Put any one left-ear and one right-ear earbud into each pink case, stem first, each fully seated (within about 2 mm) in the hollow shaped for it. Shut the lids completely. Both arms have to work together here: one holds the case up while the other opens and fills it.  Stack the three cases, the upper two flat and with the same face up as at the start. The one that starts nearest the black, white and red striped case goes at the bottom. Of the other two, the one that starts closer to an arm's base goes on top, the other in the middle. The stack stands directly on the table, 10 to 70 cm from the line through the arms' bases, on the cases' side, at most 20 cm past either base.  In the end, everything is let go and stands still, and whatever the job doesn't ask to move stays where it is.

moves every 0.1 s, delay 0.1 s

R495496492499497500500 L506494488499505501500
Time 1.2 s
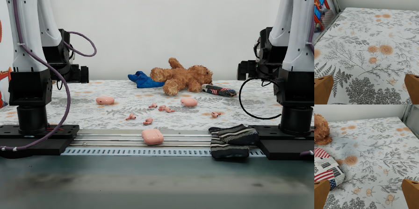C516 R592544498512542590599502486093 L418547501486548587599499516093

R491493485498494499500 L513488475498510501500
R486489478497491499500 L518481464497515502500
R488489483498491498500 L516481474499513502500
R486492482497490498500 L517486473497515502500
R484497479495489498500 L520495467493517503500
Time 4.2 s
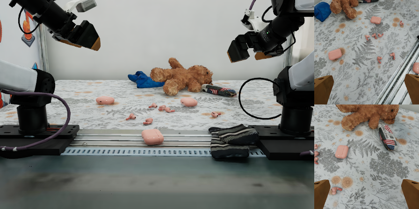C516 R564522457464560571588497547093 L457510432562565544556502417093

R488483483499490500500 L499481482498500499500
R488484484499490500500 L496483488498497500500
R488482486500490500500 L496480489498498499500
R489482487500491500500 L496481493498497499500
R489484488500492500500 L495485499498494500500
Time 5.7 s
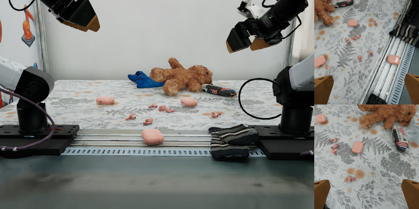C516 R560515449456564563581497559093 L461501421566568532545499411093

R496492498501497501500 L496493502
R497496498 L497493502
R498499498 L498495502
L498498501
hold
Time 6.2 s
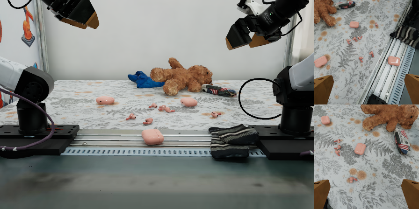C516 R559513449454563562580498560093 L460499421566567533546499411093

hold
hold
hold
R499501505503496497500 L509507509
R498502509505492495500 L518514517
R497503512507489494500 L527519520501505499500
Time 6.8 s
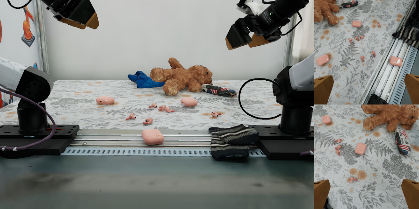C516 R558514449453564561578496563093 L458501427561568542557499418093

R496502515509487493500 L540522513501515499500
R495501517511486492500 L547521514502518498500
R496501517511487492500 L545520518502515497500
R496501517512486492500 L544520522502512496500
R495501517513485492500 L542519525502510495500
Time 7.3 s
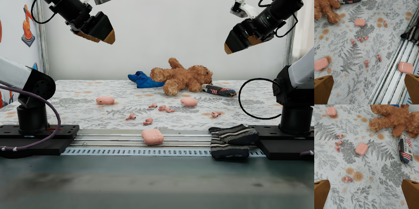C516 R556515453449565557565486574093 L469510434563569536550499413093

R495501516512485493500 L541517523502509495500
R495502516512485493460 L540519524502508495483
R495502517512485493460 L540520525503508495483
R495501516512486493465 L537519525503507495490
R495500516512485493485 L537521525503507495500
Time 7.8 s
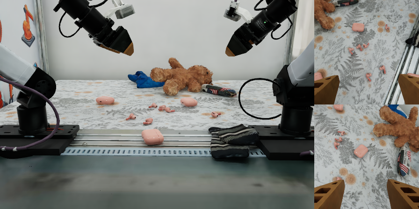C516 R554517457445565553548473583047 L481519443564570532546499411076

R496499517513485493492 L538520525503507495500
R496497516513486493500 L536519523503507495500
R495496517513485493500 L536520524503507495500
R495496517513485493500 L535522524503507494500
R495496516513485493500 L533520522503507494500
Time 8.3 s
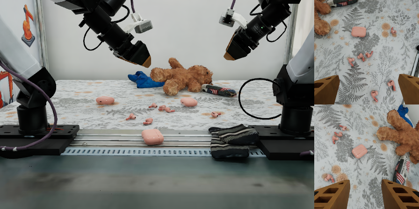C516 R552520462442566547530464588039 L492527454565569531543499410076

R495497515513485493500 L533522522502507495500
R494498515513484493500 L534522522502507495500
R493499514512485494500 L533520522502507495500
R493499514512484493500 L536516524503507494500
R493499514512484493500 L539510527505506492500
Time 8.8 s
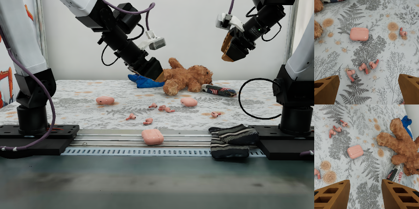C516 R551521466440567544510453587039 L501540462565571527541497409076

R493498514511484494500 L539508527505506492500
R493500513511484494500 L538512526505506493500
R493501512510484494500 L536514524504507494500
R494501511510485494500 L534514522503507494500
R495500508508489496500 L527509514503506494500
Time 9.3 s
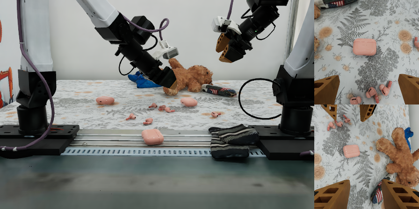C516 R549522471438568539490444582039 L512547472567569527539498408076

R496500506507491496500 L523508510503506495500
R496500505506492497500 L521508508502506495500
R496501506505492497500 L522510507502506496500
R497502506504493497500 L520512505501506496500
R497502505503494498500 L517511502501506497500
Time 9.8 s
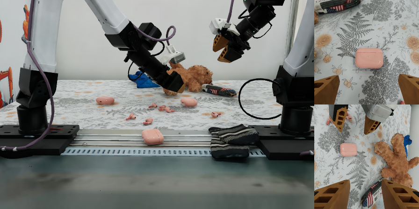C516 R547522473438569537478439576039 L517551477569567527538499407076

R498502503502495498500 L515509502501506497500
R498502502502496499500 L515508501501506497500
R498502502501496499500 L515509501501506497500
R498503501501497499500 L515510501500506497500
R498503501501497499500 L513510499500505497500
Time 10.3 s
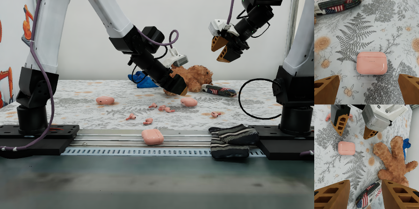C516 R547522475437569536474437573039 L520553479569567527537500407076

R499503500 L511508498500505497500
R500503500 L510506496500505497500
R500502500 L509505496500505497500
R500502500 L509506495500505498500
L508506495500505498500
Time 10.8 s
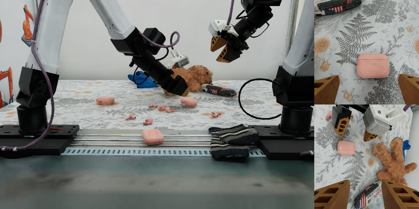C516 R547522475437569536472437572039 L520553480570566527537500407076

L508506495500505498500
L507505496500505498500
L506502496500503499500
L504499497
L503498499
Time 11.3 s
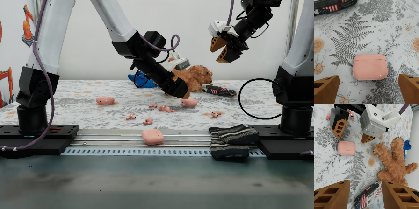C516 R547523475437569536472437572039 L522555479572565525533499406076

L502499499
hold
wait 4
L503507502
L507512503
L509515504
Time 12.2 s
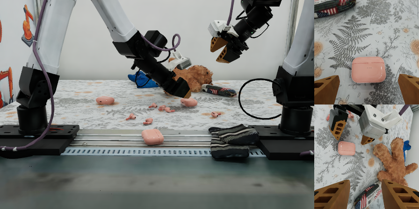C516 R546523475437569535472437572039 L524556479572565524532499405076

L508514504
L507509505
L506505506
L505505506
L503507505500497499500
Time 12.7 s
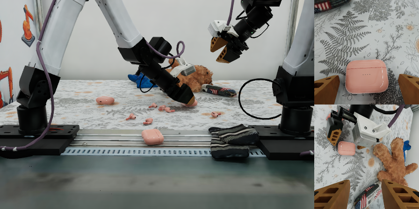C516 R546523475437569535472437572039 L527560479572565523531499405076

L502509504500497500500
L501508504500497500500
L500505503500497500500
L500502504500497500500
L499501504500497500500
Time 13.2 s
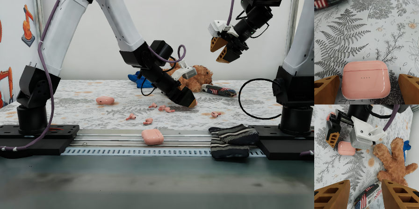C516 R546523475437569535472437572039 L528562479572565523531499405076

L499501504499497500500
L498502504499497500500
L498502504499497500500
L498502503499497500500
L498502502
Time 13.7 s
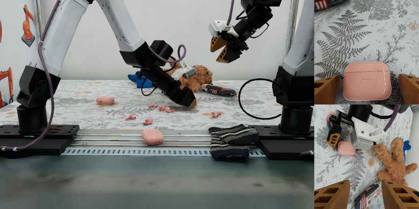C516 R546523475437569535472437572039 L528563480572565523532499405076

L499501502
hold
hold
hold
hold
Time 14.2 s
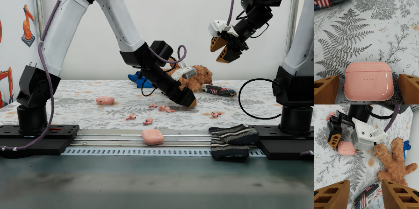C516 R546523475437569535472437572039 L528563480572565524533498406076

hold
L499500500500500500493
L499500500500500500493
L499500500500500500486
L499500500500500500486
L499500500500500500486
L499500500500500500486
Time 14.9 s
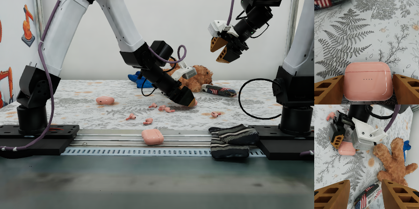C516 R546523475437569535472437572039 L528563480572565524533498406060

L499500499500500501493
L500500499500500500493
R499503501 L498487500493501498493
R497505501 L496474501486501495490
R496507502 L497465499480502492490
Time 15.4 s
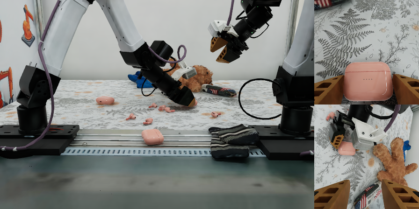C516 R546523475437569536472437572039 L527563480572566522534495406060

R495508501 L498458497477503490490
R494509501 L501454492476504488490
R493510502 L503452487475506487490
R492512503 L503455485474506486490
R491513505 L502457485473506486490
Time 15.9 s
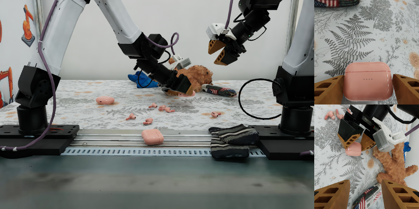C516 R544525476436568535471436571039 L526555483578562506533467412060

R491514506498503500500 L502459485473506487490
R491514508498503499500 L503461485473506487490
R492513508499503499500 L502465485474506488490
R493512508499503499500 L501472484476505489490
R494510506499504499500 L500478485478505491490
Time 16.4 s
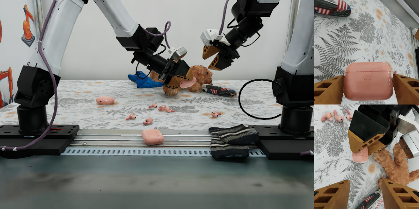C516 R540530478435568534470437571039 L527545482586550491526441423060

R496508505499504499500 L500484486482505493490
R496508504499504498500 L501484488484505494490
R496508504499503498500 L501485489483505494490
R495510503499503498500 L500486490482504494490
R495510503499503498500 L499488491482504494490
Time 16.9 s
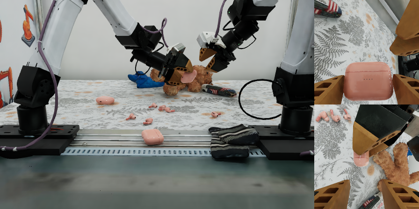C516 R538531479435568534471436571039 L528541481589541483520429433060

R497508502499504498500 L499491491486504496490
R500505502499504499500 L500492492490504496490
R501504502499504499500 L500493493494504497490
R502504501499503499500 L500493493495504497490
R502504501499503498500 L500494494496504497490
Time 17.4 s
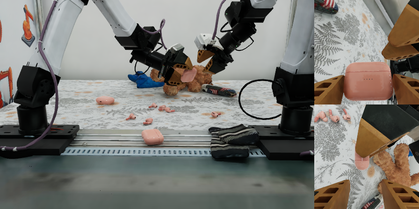C516 R537532480435568535471436572039 L528540480590538479519423439060

R501504500499502498500 L500494494496504498490
R501503500 L499495495496503498490
L499498496497502499490
L498501497
L499502498
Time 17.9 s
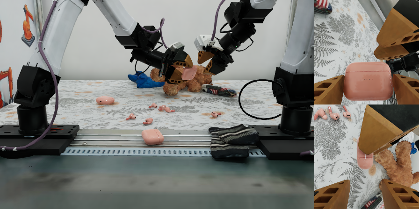C516 R537533480437569535472437573039 L528538479591535476515421441060

L499502499
L499502499
hold
hold
hold
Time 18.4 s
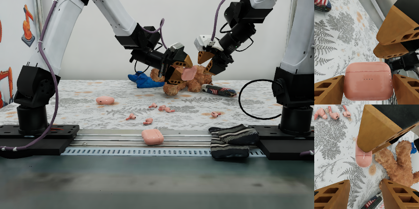C516 R537533480437569535472437573039 L528538478590535475515420442060

R494503500500500501500
R490505501501499502500
R488506501501499503500
R490505502502500503500
R491502504503501503500
R491500504503500503500
